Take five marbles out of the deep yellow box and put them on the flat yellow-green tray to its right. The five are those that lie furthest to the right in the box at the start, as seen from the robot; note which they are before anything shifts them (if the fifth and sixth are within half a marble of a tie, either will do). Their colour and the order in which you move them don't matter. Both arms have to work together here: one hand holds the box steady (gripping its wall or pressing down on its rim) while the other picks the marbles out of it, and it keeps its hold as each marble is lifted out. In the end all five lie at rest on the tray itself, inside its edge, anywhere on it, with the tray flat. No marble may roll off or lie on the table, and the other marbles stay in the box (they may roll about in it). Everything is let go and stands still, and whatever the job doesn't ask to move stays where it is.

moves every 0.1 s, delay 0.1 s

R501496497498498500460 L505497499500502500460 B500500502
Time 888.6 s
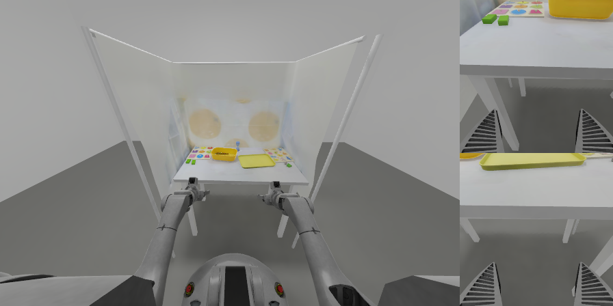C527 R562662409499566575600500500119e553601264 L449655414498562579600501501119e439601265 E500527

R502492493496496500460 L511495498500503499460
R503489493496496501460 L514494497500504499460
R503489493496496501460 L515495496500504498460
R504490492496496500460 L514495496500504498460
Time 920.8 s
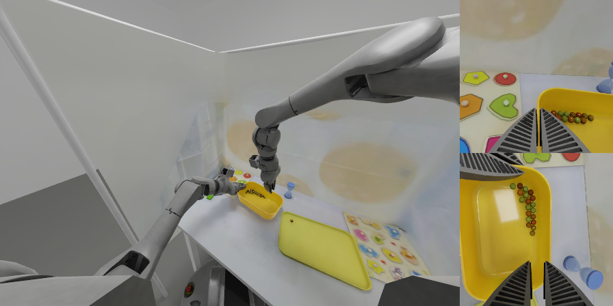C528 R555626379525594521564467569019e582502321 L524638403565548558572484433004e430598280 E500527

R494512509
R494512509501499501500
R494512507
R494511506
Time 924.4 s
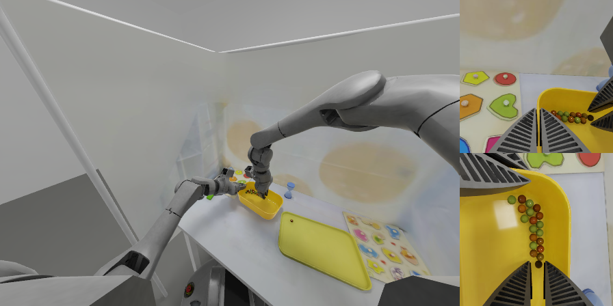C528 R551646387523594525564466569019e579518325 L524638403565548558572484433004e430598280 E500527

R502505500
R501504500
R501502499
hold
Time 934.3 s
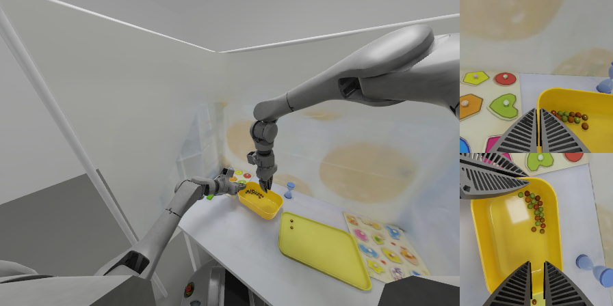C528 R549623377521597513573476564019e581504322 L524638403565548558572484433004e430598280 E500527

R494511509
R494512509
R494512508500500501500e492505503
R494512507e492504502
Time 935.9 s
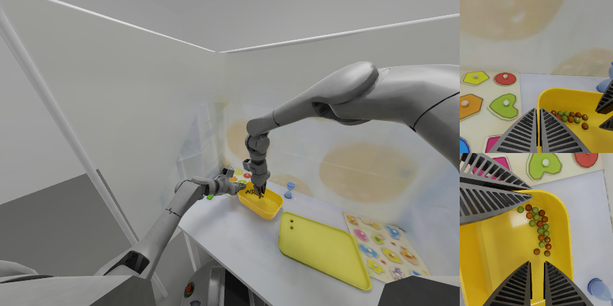C528 R544638384519597514573476564019e573514325 L524638403565548558572484433004e430598280 E500527

R500505502
R501505502
R501505502
R500505502
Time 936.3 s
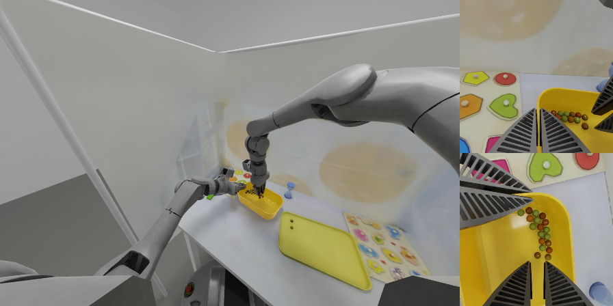C528 R544639385519597515573476564019e573515326 L524638403565548558572484433004e430598280 E500527

R500505502
R500505502
R500506502
R500505502
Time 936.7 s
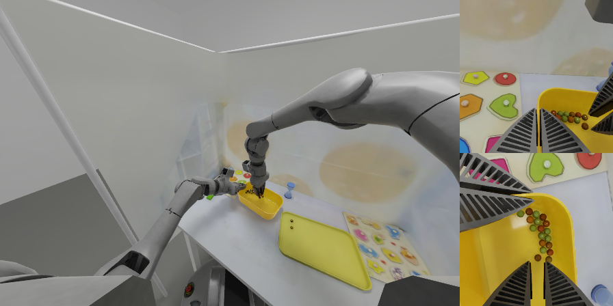C528 R544641386519597515573476564019e572516326 L524638403565548558572484433004e430598280 E500527

R501503502
hold
hold
hold
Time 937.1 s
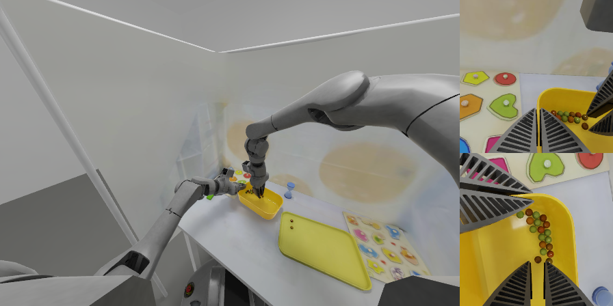C528 R544642386519597515573476563019e572518326 L524638403565548558572484433004e430598280 E500527

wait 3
R500505501
R500510501
R500511501
R501510501
R501508500
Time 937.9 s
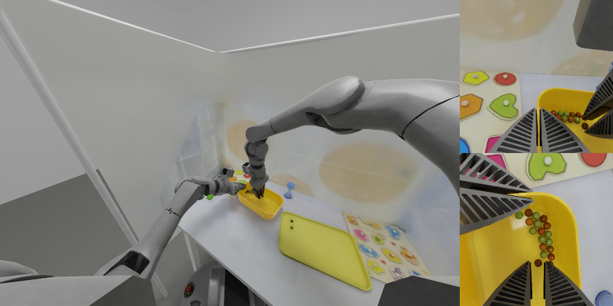C528 R544646387519597515573476563019e571520326 L524638403565548558572484433004e430598280 E500527

R501506500
R501504500
R500503500
hold
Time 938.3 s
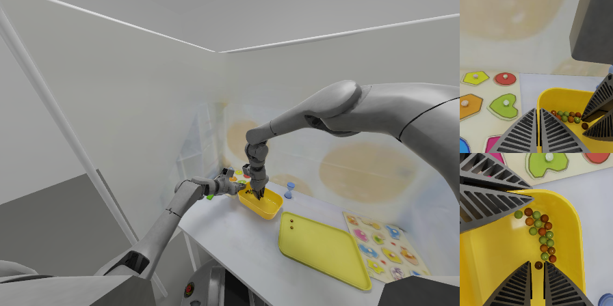C528 R544647387519597515574476563019e571521327 L524638403565548558572484433004e430598280 E500527

hold
R500500500501500500495
R500500500501500500495
R500500499500501500495
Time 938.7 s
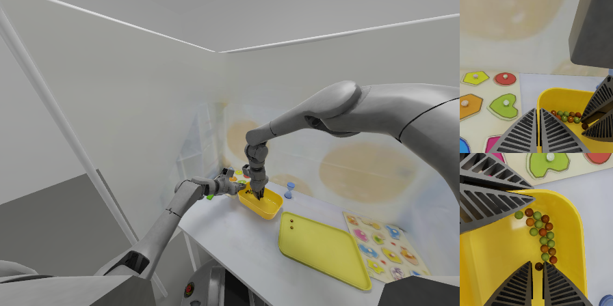C528 R544648387519597516573476564014e571521327 L524638403565548558572484433004e430598280 E500527

R500500500500501500495
R501500500500500500495
R501500499500500500495
R501500499500500500495
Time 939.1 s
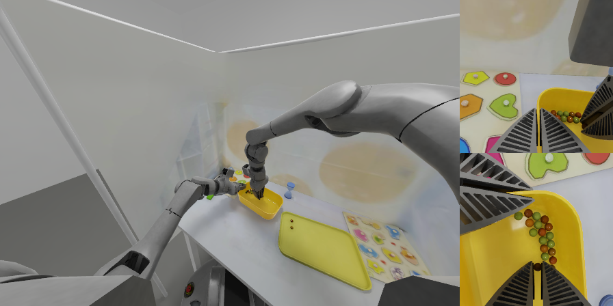C528 R544648387519597516574476563011e572521327 L524638403565548558572484433004e430598280 E500527

R500500500500500500495
R498487499500500500507
R497474498
R505469484499500499500
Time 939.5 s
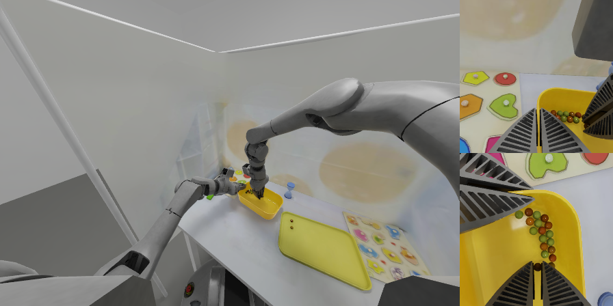C528 R544645387519597515574476563011e573519326 L524638403565548558572484433004e430598280 E500527

R513471470498500498500
R517472465498500498500e527471489
R518472467498500498500e527473488
R516472466497500499500
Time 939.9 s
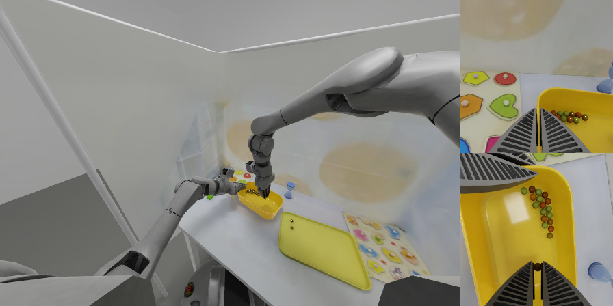C528 R550633373522597512573476564011e580506322 L524638403565548558572484433004e430598280 E500527

R516472465498500498500
R518472465498500498500
R516472467498499498500
R509482482
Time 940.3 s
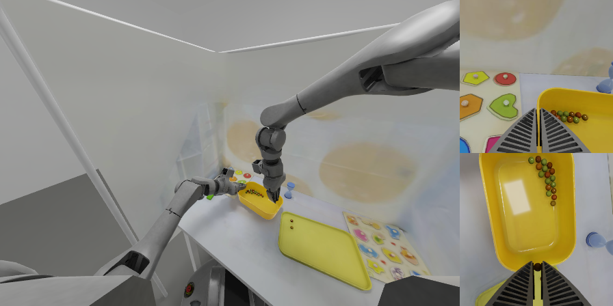C528 R556624360524597509572476565011e587497318 L524638403565548558572484433004e430598280 E500527

R503492495
R501498499
R501500499
R501500499
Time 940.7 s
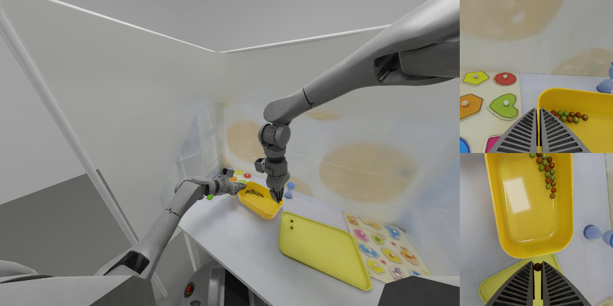C528 R557621357525596509572476565011e589494315 L524638403565548558572484433004e430598280 E500527

hold
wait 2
R503502495
R505505490
R504506489499501500500
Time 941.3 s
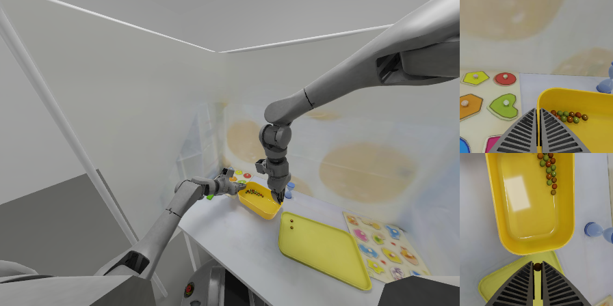C528 R559622355526596508571476566011e590494315 L524638403565548558572484433004e430598280 E500527

R504506489
R504506490
R504506490500500500500
R504505490
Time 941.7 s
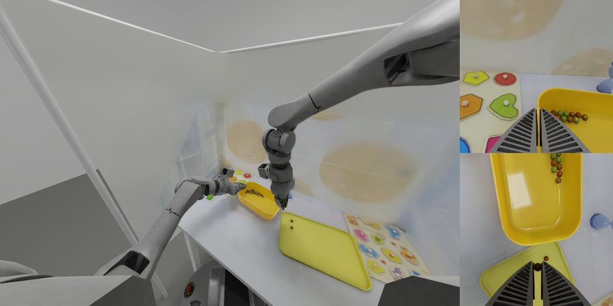C528 R562624350526596506572476566011e592493314 L524638403565548558572484433004e430598280 E500527

R504505490500500499500
R503507491
R502509492499500500500
R503510492
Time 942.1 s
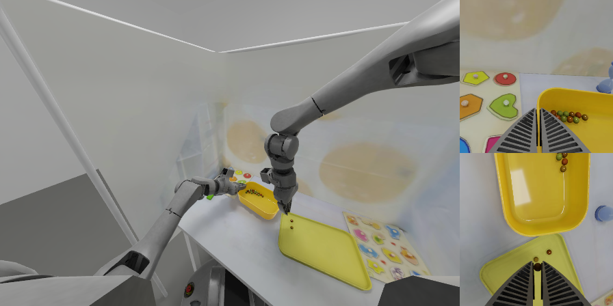C528 R564627345527596505571476566011e593494313 L524638403565548558572484433004e430598280 E500527

R504511492499500499500
R503511492
R503512491
R503512490
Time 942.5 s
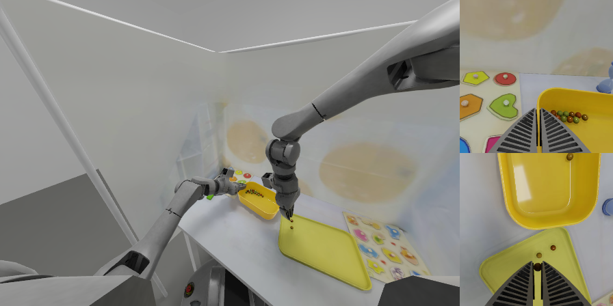C528 R566631341529596504571476566011e594495314 L524638403565548558572484433004e430598280 E500527

R503511492499500500500
R503512494
R502513496500500499500
R501513497
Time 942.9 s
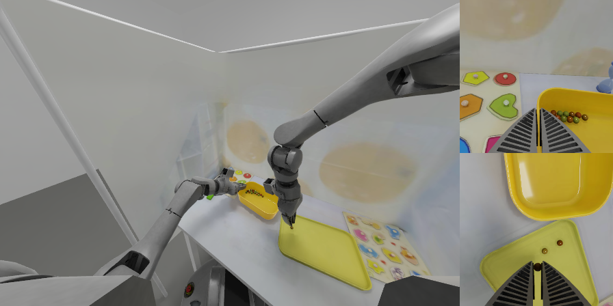C528 R567635338529596503571476566011e595497314 L524638403565548558572484433004e430598280 E500527

R501512497499500499500
R501511497
R501510498e502509503
R501509498
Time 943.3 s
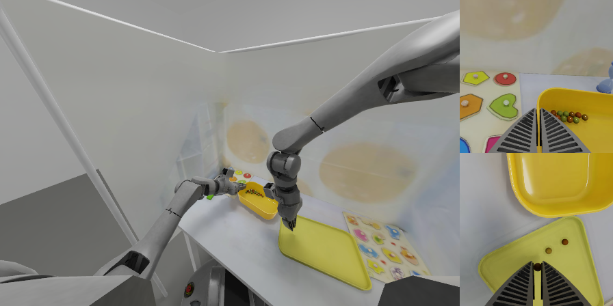C528 R568639336531595501571476566011e594500315 L524638403565548558572484433004e430598280 E500527

R499508499
R499507500
R500507500
R500507500500500500500
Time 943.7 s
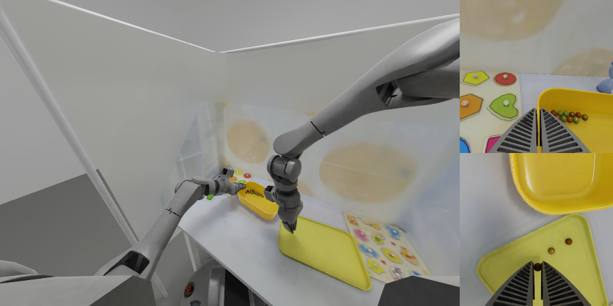C528 R568641335530595501571476566011e595502316 L524638403565548558572484433004e430598280 E500527

R500506500
R500506501
R500506501500499499500
R500504501
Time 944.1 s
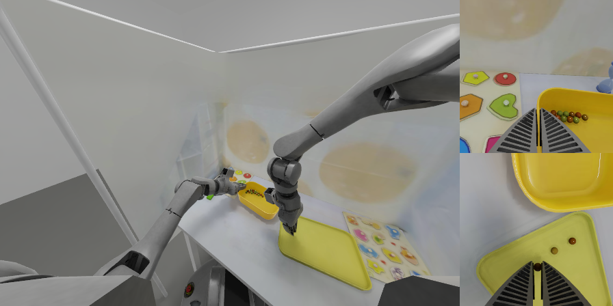C528 R569643334531595501571477567011e595503316 L524638403565548558572484433004e430598280 E500527

R499504502
R499505502
R499506502
R499506503
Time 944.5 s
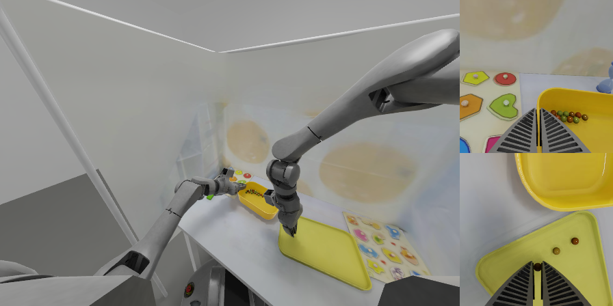C528 R569645333531595500570477567011e594504317 L524638403565548558572484433004e430598280 E500527

R499506504
R499506504
R500505504
R500503504
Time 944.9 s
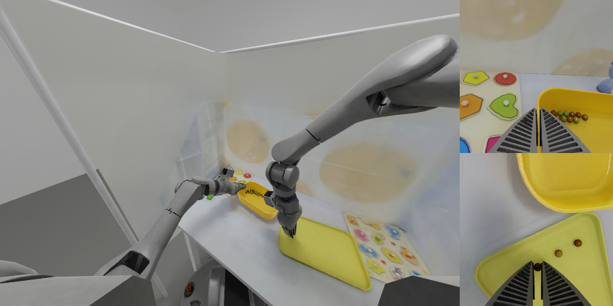C528 R569647334531595500570477567011e594506318 L524638403565548558572484433004e430598280 E500527

R499501504
R499501503
R499501503
R499501502
hold
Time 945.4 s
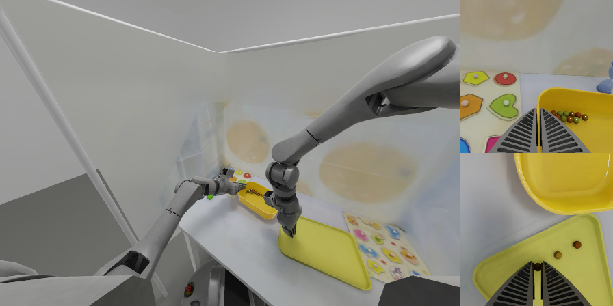C528 R569647334531595501570476567011e594506318 L524638403565548558572484433004e430598280 E500527

hold
hold
R500500501500500500514
R500500500500500500508
hold
